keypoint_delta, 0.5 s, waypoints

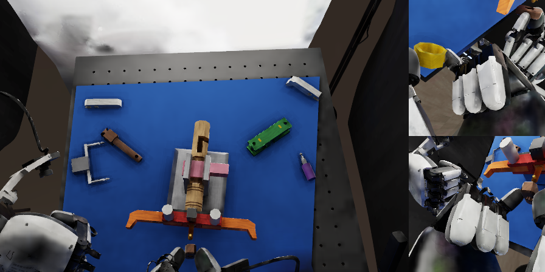R -20 591 117, 9 76 65, 99 -4 -9, 12, tips 47 92 64, 49 54 69, 27 75 4, 40 74 -11, 54 71 -26. L -198 626 132, -10 98 -16, 82 -1 -58, 32, tips 30 -104 72, 29 -48 75, 13 -73 13, 26 -76 -3, 41 -77 -15. Camera 684, 0 89 46, 100 0 0

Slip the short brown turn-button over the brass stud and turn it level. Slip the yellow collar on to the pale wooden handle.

R493500504524498499500497500t500500500i500500500 L500500500474501518526500482t500500500
